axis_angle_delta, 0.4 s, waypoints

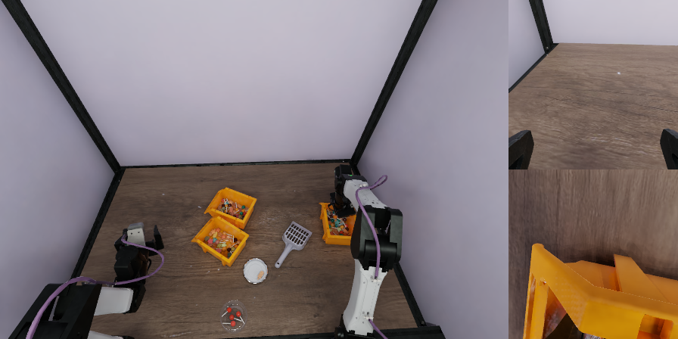R 442 -422 35, 13 -25 -96, -99 -7 -11, 11. L 361 331 97, 95 21 -23, 20 -98 -5, 87. Camera -55 -30 873, 66 -5 -75, -5 -100 1

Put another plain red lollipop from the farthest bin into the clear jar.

right position: -0.1 0.0 -1.5; rotation: -0.56 0.48 0.68 0.2; gripper: 1.2
left position: 0.0 0.0 0.0; gripper: 8.8
